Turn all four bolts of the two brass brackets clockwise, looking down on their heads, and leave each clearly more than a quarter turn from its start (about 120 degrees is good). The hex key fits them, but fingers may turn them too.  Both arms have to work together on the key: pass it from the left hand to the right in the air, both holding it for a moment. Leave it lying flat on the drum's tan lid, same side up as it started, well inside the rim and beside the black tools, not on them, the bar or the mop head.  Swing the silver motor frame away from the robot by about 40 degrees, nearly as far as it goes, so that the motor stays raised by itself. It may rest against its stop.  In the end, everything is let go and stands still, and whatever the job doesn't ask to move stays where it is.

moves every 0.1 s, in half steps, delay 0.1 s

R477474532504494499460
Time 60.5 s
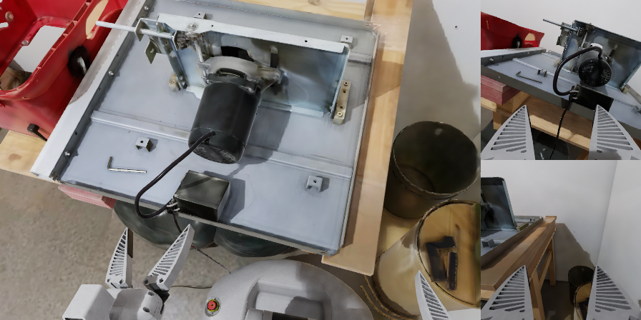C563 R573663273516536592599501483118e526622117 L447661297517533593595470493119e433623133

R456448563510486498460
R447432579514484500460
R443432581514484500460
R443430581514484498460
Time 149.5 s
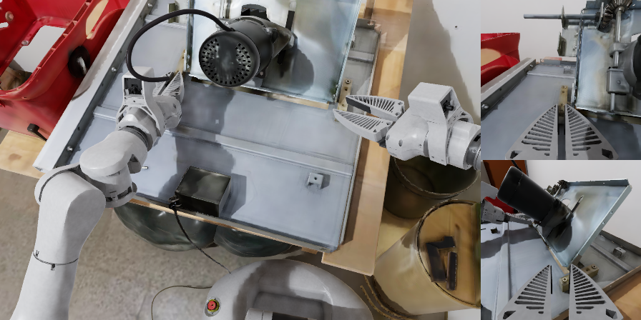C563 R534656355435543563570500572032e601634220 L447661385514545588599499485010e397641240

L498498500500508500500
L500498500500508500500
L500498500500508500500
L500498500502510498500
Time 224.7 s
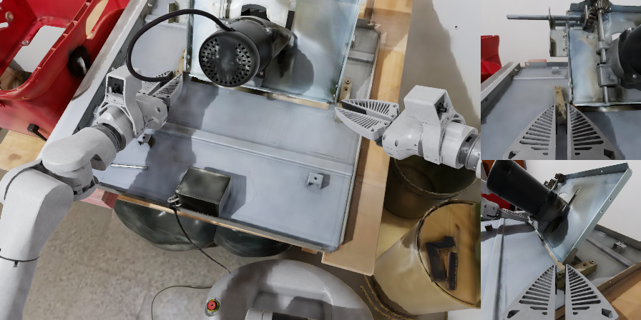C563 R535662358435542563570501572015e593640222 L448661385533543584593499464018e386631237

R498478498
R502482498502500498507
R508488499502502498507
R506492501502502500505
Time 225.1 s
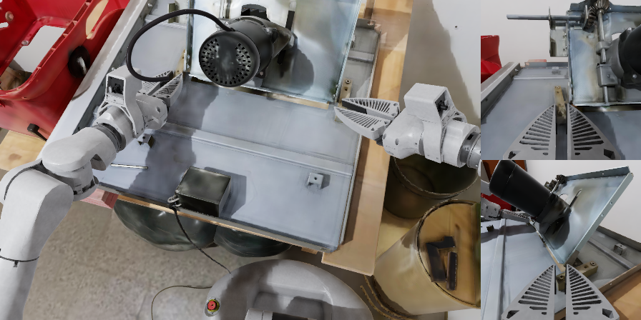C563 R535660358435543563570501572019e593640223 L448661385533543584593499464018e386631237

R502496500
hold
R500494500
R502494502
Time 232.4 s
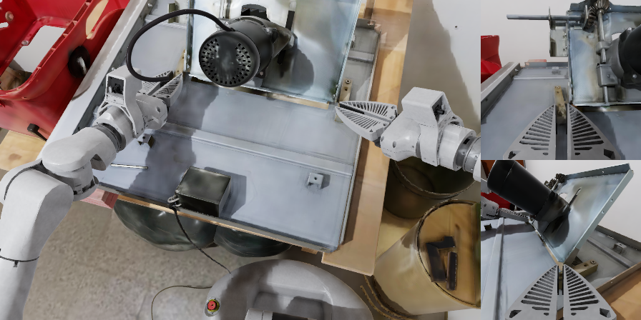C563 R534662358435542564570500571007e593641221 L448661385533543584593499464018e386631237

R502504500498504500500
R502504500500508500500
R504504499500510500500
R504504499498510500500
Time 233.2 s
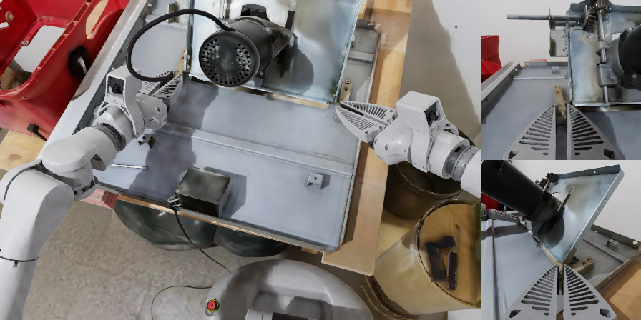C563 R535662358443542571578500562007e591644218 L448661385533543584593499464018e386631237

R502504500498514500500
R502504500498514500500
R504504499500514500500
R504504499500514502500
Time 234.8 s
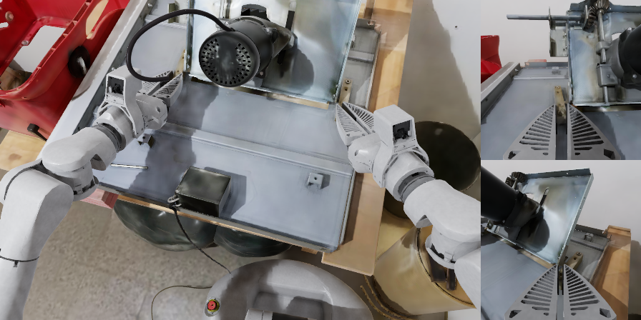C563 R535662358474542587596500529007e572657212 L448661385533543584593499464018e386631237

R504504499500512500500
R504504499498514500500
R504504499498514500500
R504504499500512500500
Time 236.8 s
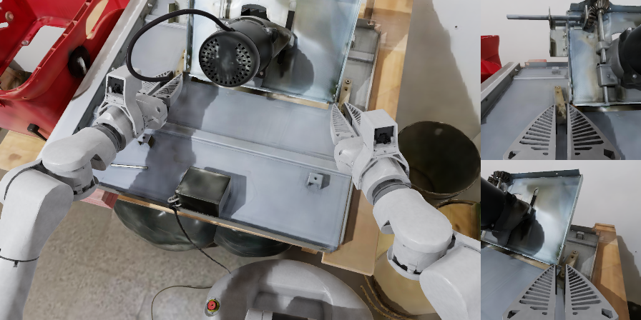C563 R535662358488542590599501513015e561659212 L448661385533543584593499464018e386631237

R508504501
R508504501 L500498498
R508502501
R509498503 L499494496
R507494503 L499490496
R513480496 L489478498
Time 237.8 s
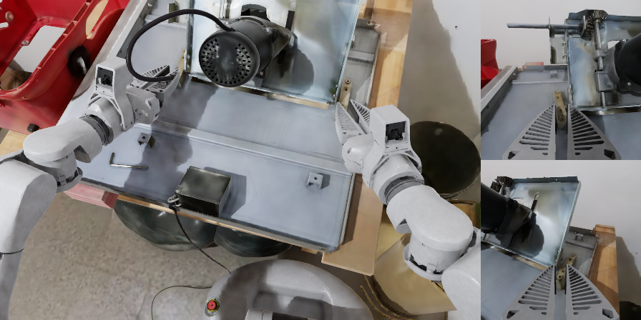C563 R537658357483543589598501518019e568657214 L447657386540544580590498457021e384625240

R538488532506472501500 L475476563502530502500
R545488537506470501500 L479472565502532502500
R543488537508470499500 L485466564502532502500
R537490536508472499500 L496462558506510499500
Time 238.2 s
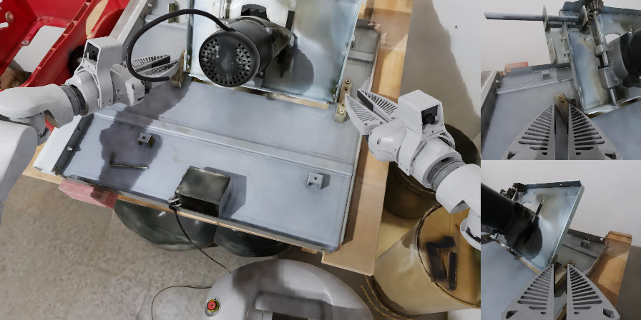C563 R541657362463539584592502539021e585650215 L445660395558547567576498436022e385613252

R529490536506472501500 L515466548506490497500
R519490537504478501500 L533500525502484498500
R513490538504484499500 L539510513500482498500
R507488525504490499500 L529516501498490500500
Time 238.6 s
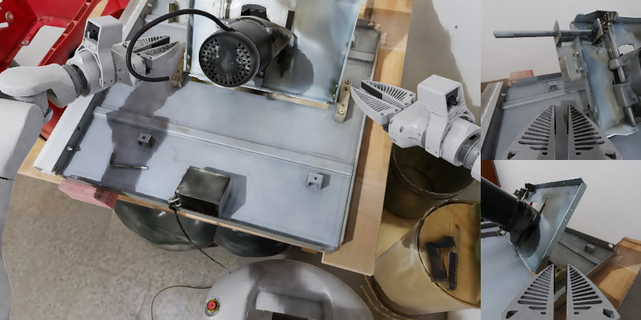C563 R544659368448537577583502556021e592642221 L447655404554545572580499440022e390611258

R500488522504492499500 L527516501498492500500
R492496522502488500500 L522510508500488500500
R492494522502490502500 L527510503500490498500
R497486519502494502500 L520508500
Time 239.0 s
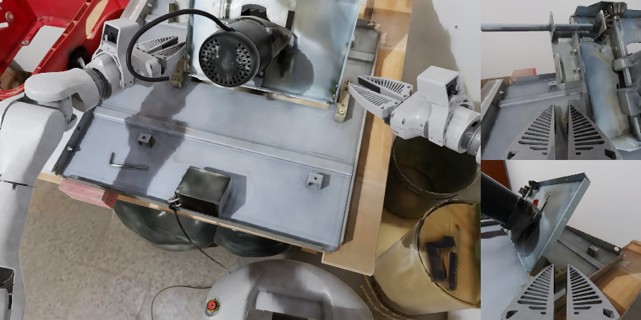C563 R544660371443538573579501561021e591639226 L450657405548545575584500446022e392615258

R494490513502494502500 L512506498
R494492513502494500500 L504502499
R494494513502494500500
R496492513502494502500
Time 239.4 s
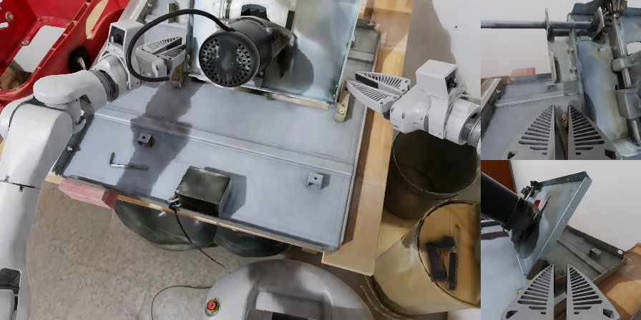C563 R543660374439537570576501565021e589637230 L452658405547545576585499448022e392617258

R496494513502494502500
R496494513502494500500
R496492511
R499490506
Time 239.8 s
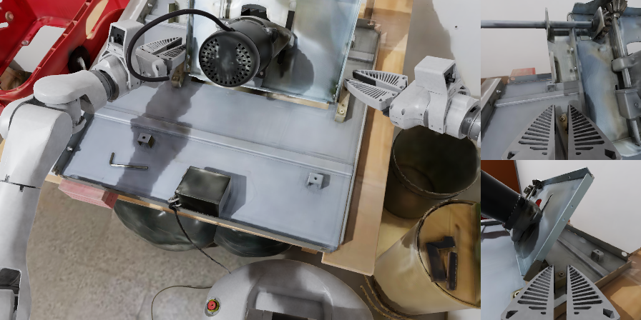C563 R542660376437537568573501568021e588635234 L452658405547545576585499448022e393617258

R498492502
R500494502
R500494502
R498494502
R498494500
R500494502
R500494502
R500494502
R500494500
R500494500
R500494502
R500494502
R500494502
R500494500
R500494500
R500494502
R500496502
R500496502
R500494500
R500494500
R500494502
R502496502
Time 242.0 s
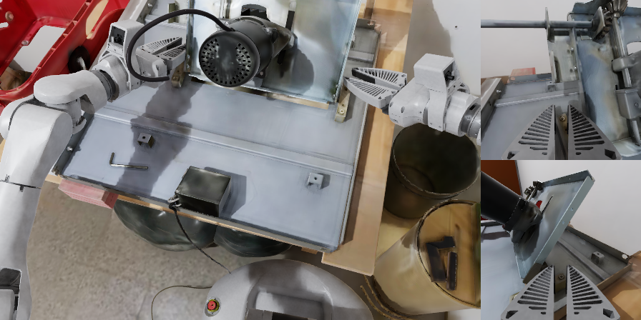C563 R541660376436537568573501568021e587635234 L452658405547545576586499448022e393617258

R502496502
R502496502
R502496502
R500496502
R500494500
R500494500
R500494502
R502496502
R502496502
R500494502
R500494502
R500494500 L502506500500500500495
R500496500 L504510501500500500495
R500496502 L504512501500500500493
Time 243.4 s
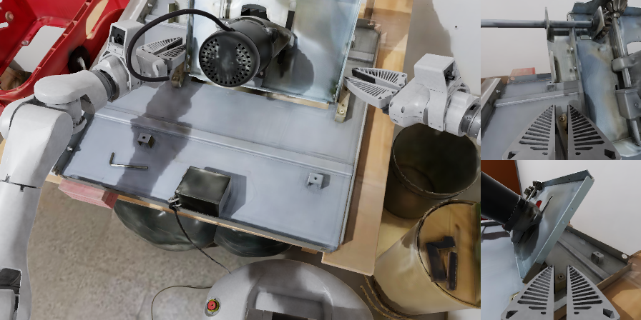C563 R541660376436537568573501568021e587635234 L453658405547545576586499448019e393617258

R502496502 L502510502
R502496502 L502508500
R500496502 L500506500
R500496500 L500504500
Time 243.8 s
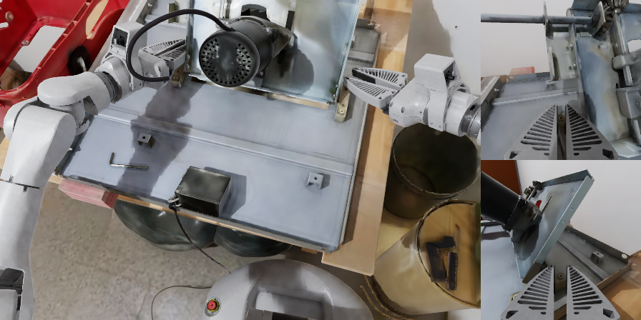C563 R542660376436537568573501568021e587635234 L453659406547545576586499448013e393618258

R500494500
R500494502
R502496502
R502496502
R502496502
R502496502
R500496500
R500496500
R500496500
R500496500
R500496500
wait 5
L500504500
L500506500
L500506500
L500506500
L500508500
L500500500
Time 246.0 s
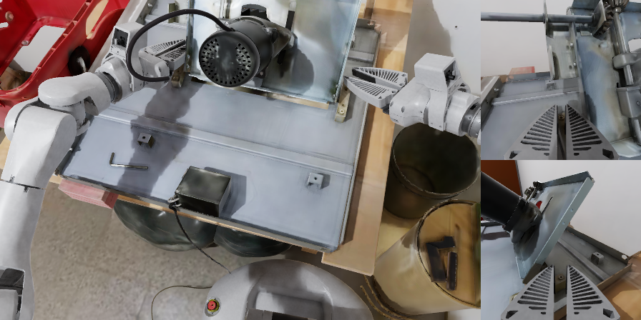C563 R541659376436537568573501568021e588635234 L453660406547545576586499448013e393618258

L500500500
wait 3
L500502500
hold
L500504500
hold
L500504500
L500504500
L500506500
L500506500
L500506500
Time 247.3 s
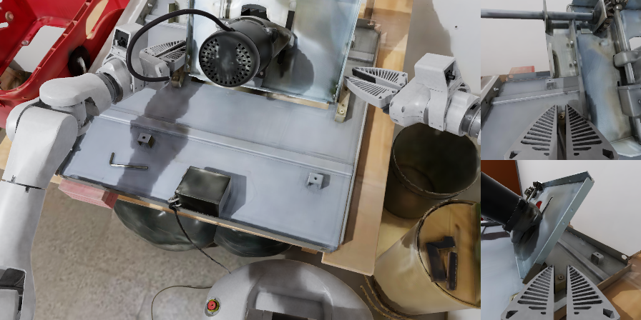C563 R541659376436536568573501568021e588635234 L453661406547545576586499448013e393618258

L500506500
L500506500
L500506498
L500506498
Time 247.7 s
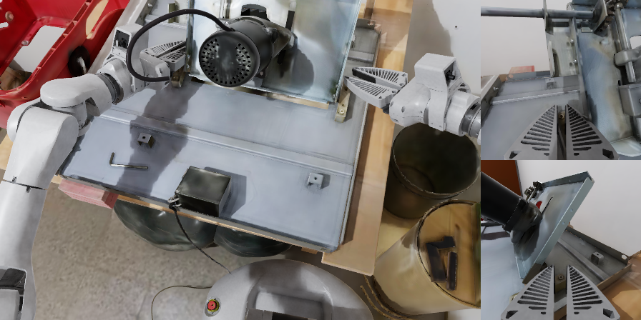C563 R541659376436536568573501568021e588635234 L453661406547545576586499448013e394618258

L500506500
L500500500
hold
L498498500
hold
hold
hold
L500500500
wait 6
L498502500
L498504498
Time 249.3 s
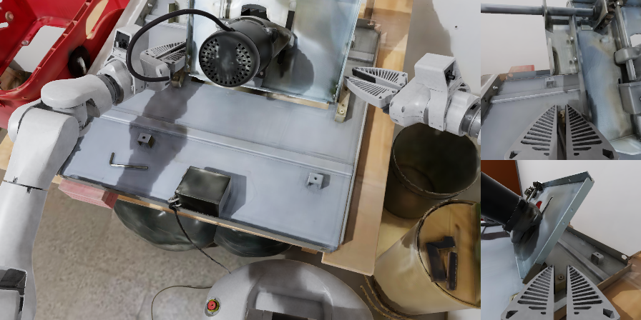C563 R541659376436536568573501568021e588635234 L453662406547545576586499448013e394618258

L498504498500500500495
L498504498500500500495
L498502500500500500495
L498502500500500500495
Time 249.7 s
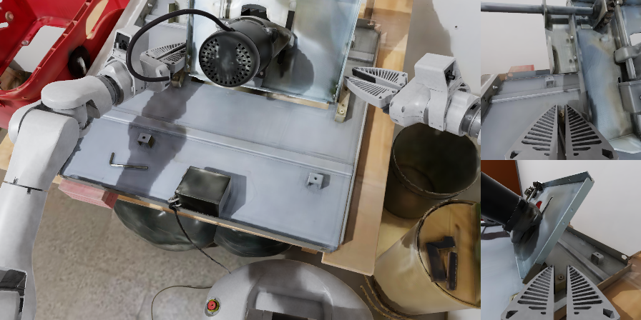C563 R541659376436536568573501568021e588635234 L453662406547545576585499448011e393618258

L498500500500500500495
L498500500498500500506
hold
hold
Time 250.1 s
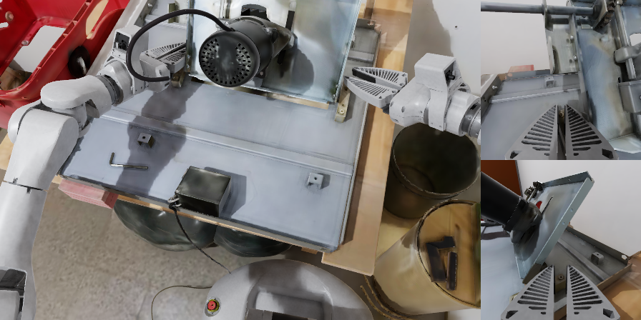C563 R541659376436536568573501568021e588635234 L453662406547545576585499448011e393618258

hold
L498502500500502500500
L498500500500504500500
L498500500500506500500
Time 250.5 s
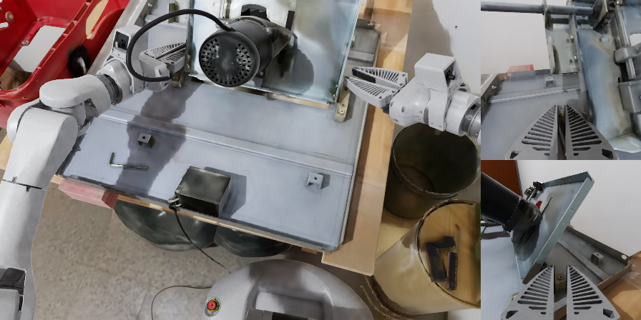C563 R541659376436536568573501568021e588635234 L453662406548545575585499447011e393618258

L498500498500508500500
L498500498500510500500
L498502500500510500500
L498500500500510500500
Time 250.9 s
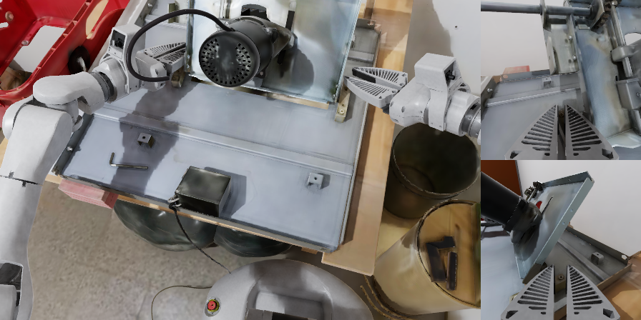C563 R541659376436536568573501568021e588635234 L453662406553545572581499442011e394615260

L498502500500510500500
L498502500500510502500
L498502500500508502500
L498502500500508500500
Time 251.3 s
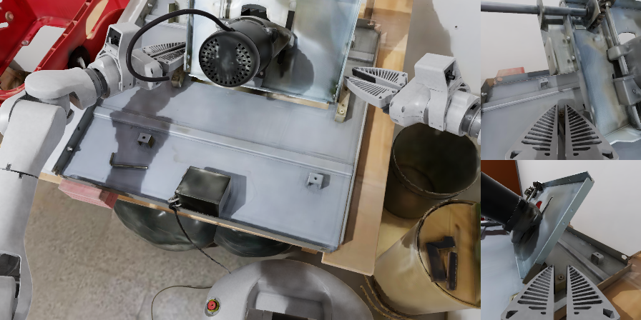C563 R541659376436536568573501568021e588635234 L453662406558545568577499436010e395612263

L498502498498510500500
L498502498498510500500
L498502500500510500500
L498502500500510500500
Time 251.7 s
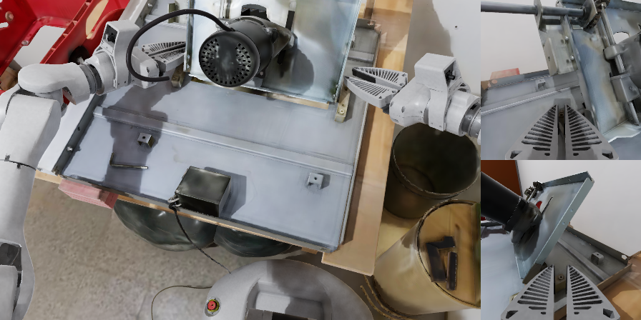C563 R541659376436536568573501568021e588635234 L454662405562545564572499431010e397609266

L498502500498510500500
L498502500498508500500
L498502500500508500500
L498502500500506500500
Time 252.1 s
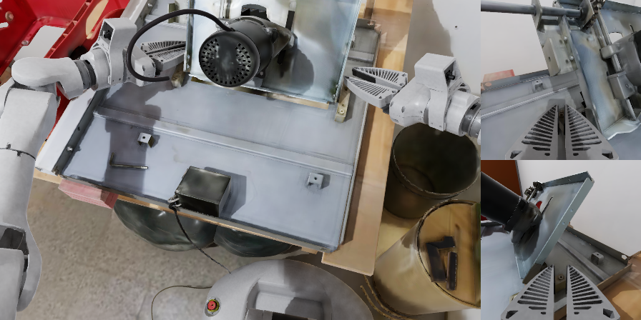C563 R541659376436536568573501568021e588635234 L454662405567545559567499426010e401605270

L498502500500504502500
L498504500500504502500
L498504500
L498504500
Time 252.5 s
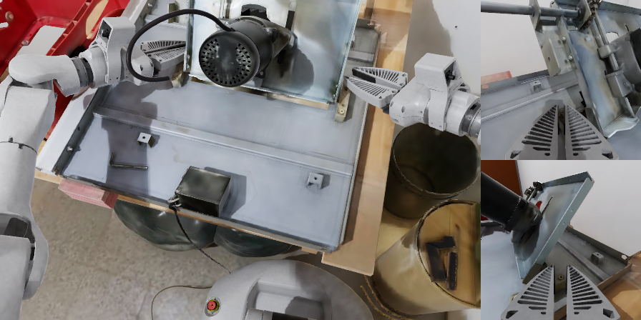C563 R541659376436536568573501568021e588635234 L454662405569544557564499423010e404602273

L498504500
L498504500
L498504500
L498504500
L498504500
L498504500
L498504500498500500514
L498504500498500500506
L500502500
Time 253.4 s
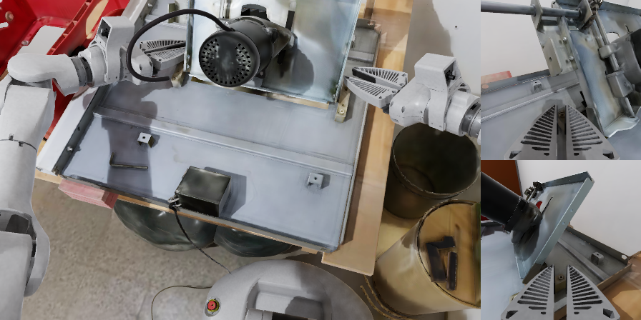C563 R541659376436536568573501568021e588635234 L453662405569544557564499423013e404601274

L502500500
L502496500
L502490500
L498490500500494500500
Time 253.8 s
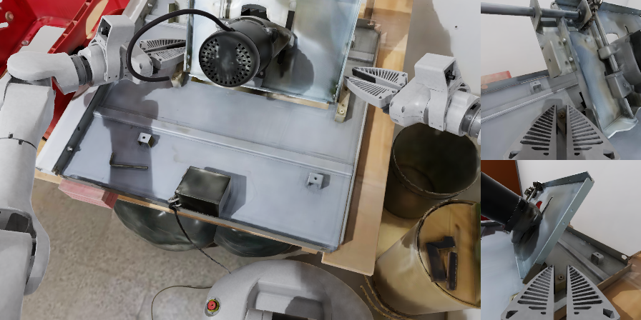C563 R541659376436536568573501568021e588635234 L454661405569545556564499423016e404601273

L496492503500490500500
L495506497498486502500
L496508499500482502500
L497514494498476500500
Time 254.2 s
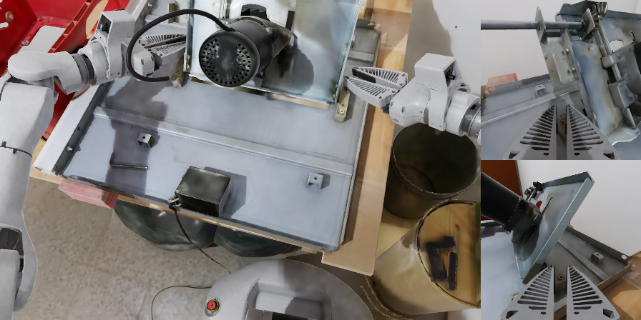C563 R541659376436536568573501568021e588635234 L454658406565544561569499427016e399605269

L499516492498472500500
L500520490496476503500
L502522489496480503500
L503516493498484500500
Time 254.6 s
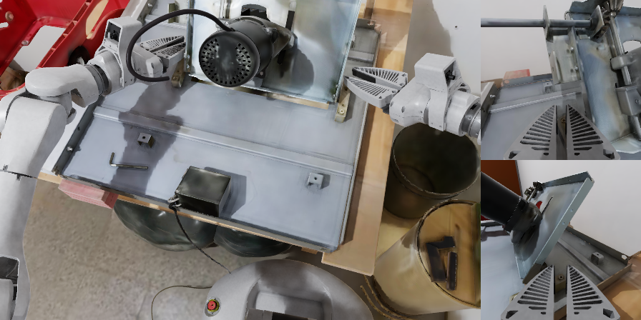C563 R541659376436536568573501568021e588635234 L452658407552545573582500443016e394614261

L507518493498488498500
L503516495
L506514497
L502508500
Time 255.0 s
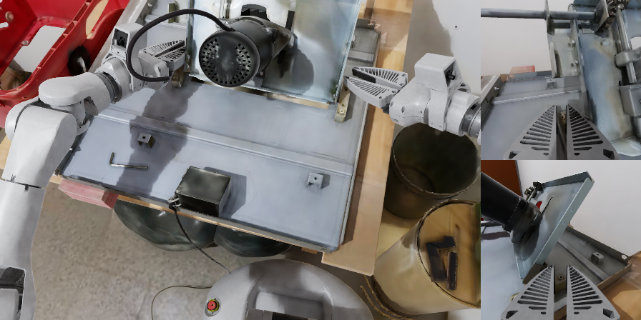C563 R541659376436536568573501568021e588635234 L453661406546545576586499448016e393618258

L500506500
L500506500500500500495
L500504500500500500495
hold
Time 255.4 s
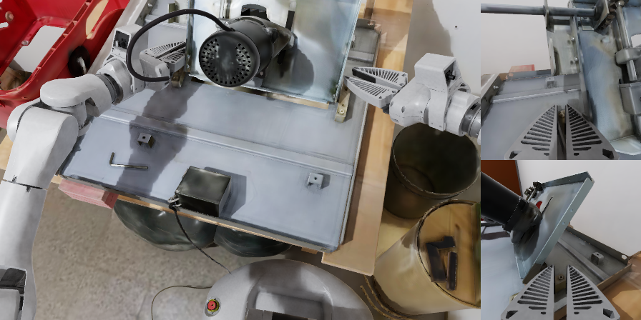C563 R541659376436536568573501568021e588635234 L453662406547545576586499448012e394618258

hold
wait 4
L498504498
L498506498
L498504498500500500495
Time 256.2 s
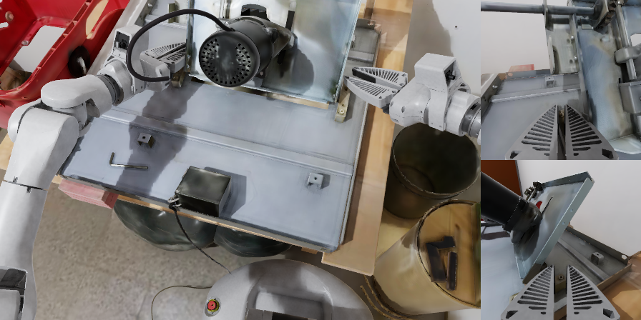C563 R541659376436536568573501568021e588635234 L453662406547545576586499448011e394618258

L498504498500500500495
L498504498500500500495
L498504498500500500506
hold
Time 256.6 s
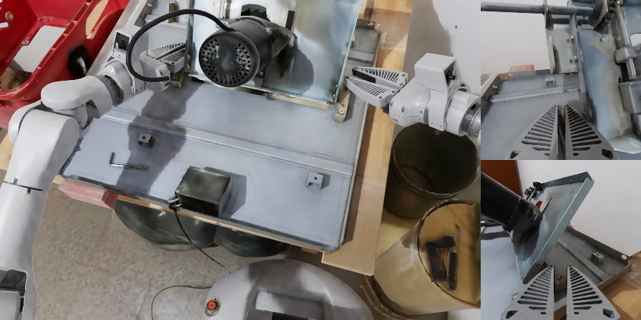C563 R541659376436536568573501568021e588635234 L453662406547545576585499448010e394618258

hold
hold
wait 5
L498502498498502502500
hold
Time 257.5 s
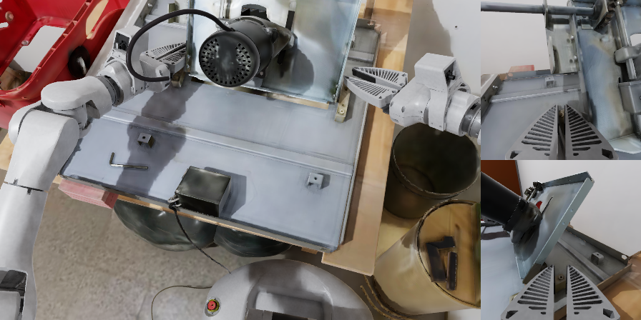C563 R541659376436536568573501568021e588635234 L453662406547545576585499448010e393618258

L498502498500504500500
L498504498500506500500
L498504498498510500500
L498502498498510500500
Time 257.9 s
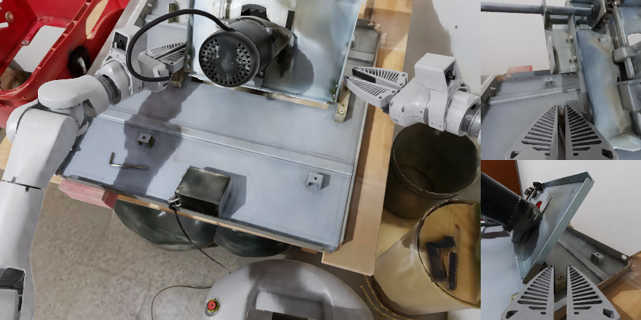C563 R541659376436536568573501568021e588635234 L453662406549544575584499446010e393618258

L498502498498510500500
L498502498500510502500
L498502498500510500500
L498504498498510500500
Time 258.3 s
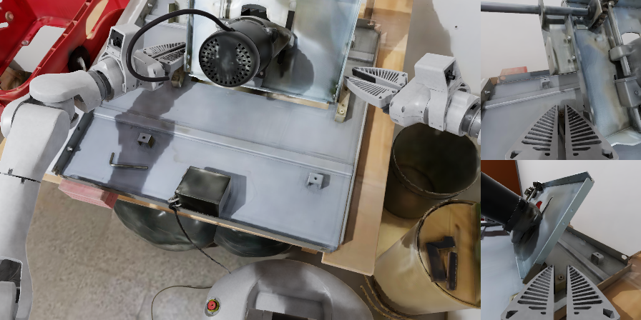C563 R541659376436536568573501568021e588635234 L453662406555544571579499439010e394614261

L498504498498510500500
L498502498498510500500
L498504498498510500500
L498504498498510500500
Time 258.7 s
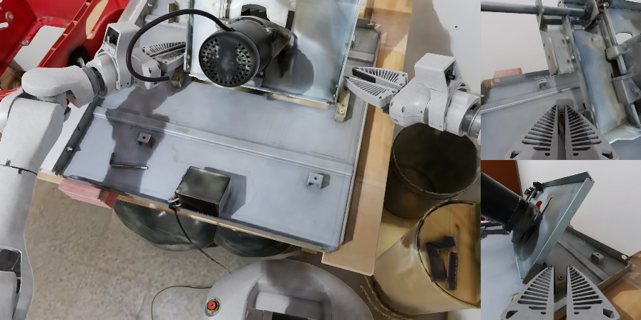C563 R541659376436536568573501568021e588635234 L454662406560544566574499433010e396611264

L498504498498510502500
L498504498500510502500
L496504499500508500500
L496504499498508500500
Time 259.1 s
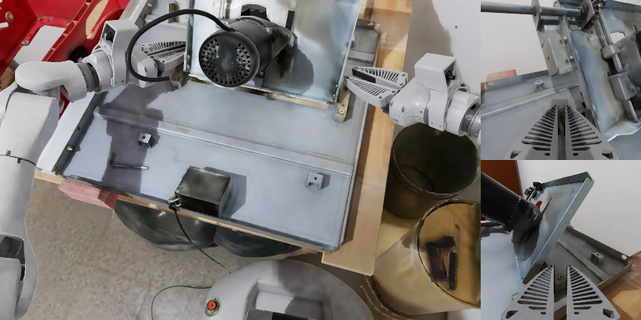C563 R541659376436536568573501568021e588635234 L454662405565544562569499428010e399607268

L498504498498508500500
L496504499498508502500
L496504499498506502500
L496504499
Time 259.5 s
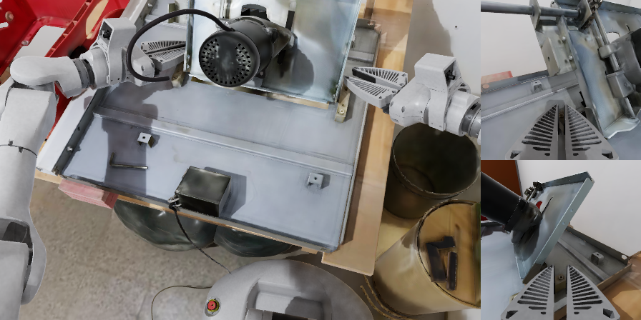C563 R541659376436536568573501568021e588635234 L454662405568544558565499424010e402604272

L496506499
L496506499
L496506499
L496506499
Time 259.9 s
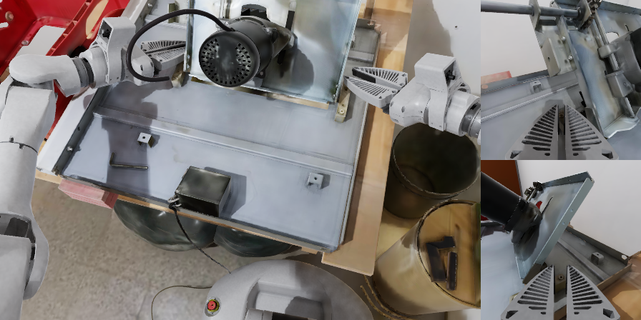C563 R541659376436536568573501568021e588635234 L454662405569544557564499423010e404602273

L496506499
L496506499
L496506499
L496506499
L496506499498500500514
L496504499498500500506
L500502498
L502502498
L502496498
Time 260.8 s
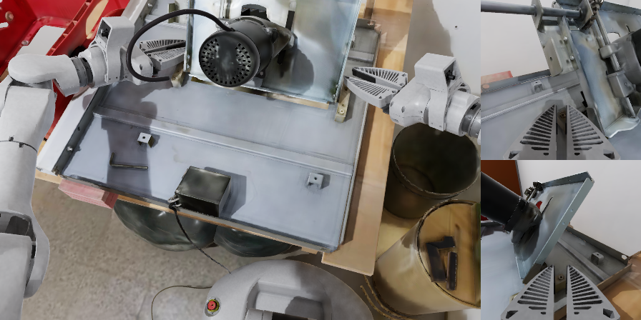C563 R541659376436536568573501568021e588635234 L453662406569544557565499424016e404602273

L502492498
L498490498500496500500
L496490501500492500500
L495502497498486502500
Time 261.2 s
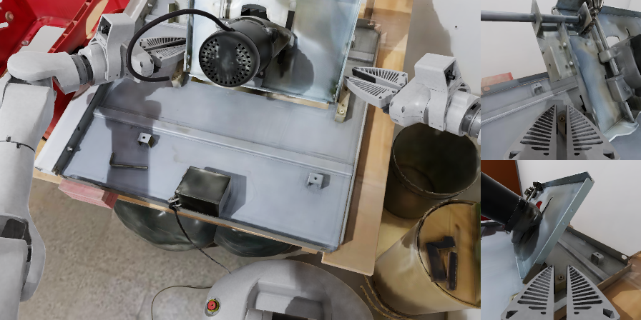C563 R541659376436536568573501568021e588635234 L454660406568544559566499425016e402603271

L495504497498482500500
L499512492498478500500
L499514492498472500500
L500518488496476501500
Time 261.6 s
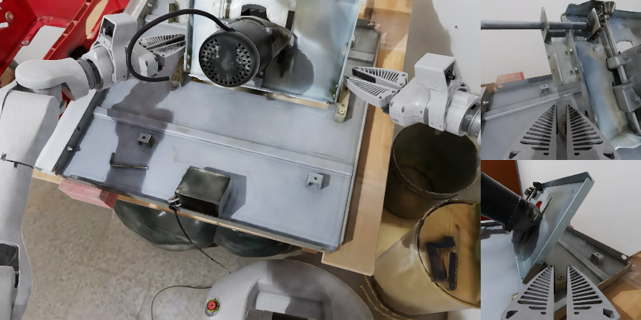C563 R541659376436536568573501568021e588635234 L453658407558544569577499436016e395610264

L502520487496480501500
L501514494498486500500
L508516490498492500500
L505512495
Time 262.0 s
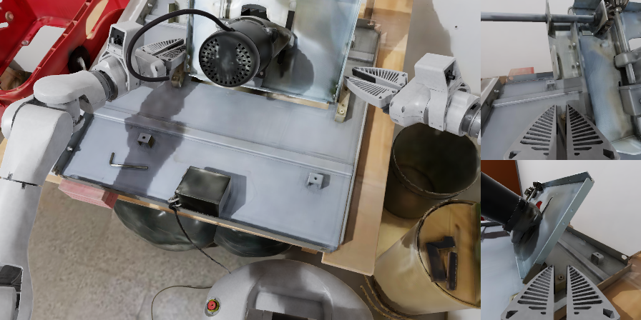C563 R541659376436536568573501568021e588635234 L452660406548545576585499447016e393617259

L505510495
L502508498
L502506500
L500502500500498500495
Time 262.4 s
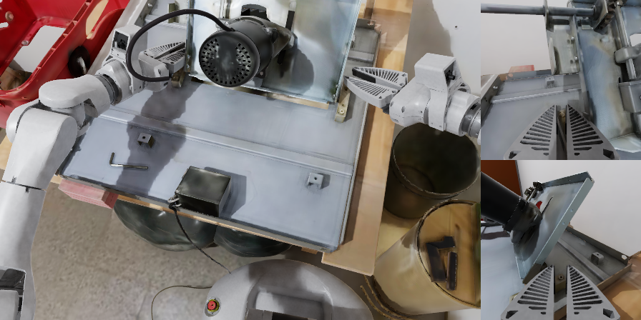C563 R541659376436536568573501568021e588635234 L453662406547545576585499448016e393618258

L500502500500498500495
hold
hold
hold
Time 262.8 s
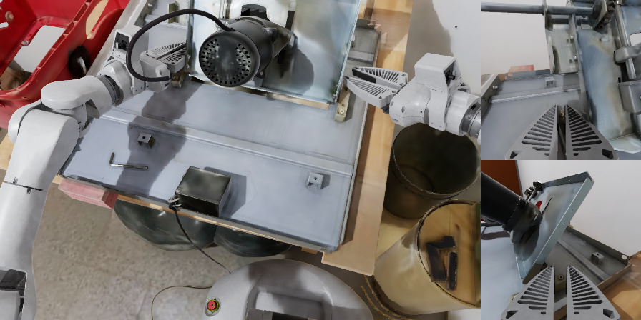C563 R541659376436536568573501568021e588635234 L453662406547545576585499448011e393618258

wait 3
L498504498
L498506498
L498506498498500500495
L498504498498500500495
L496504499498500500495
L498504498498500500506
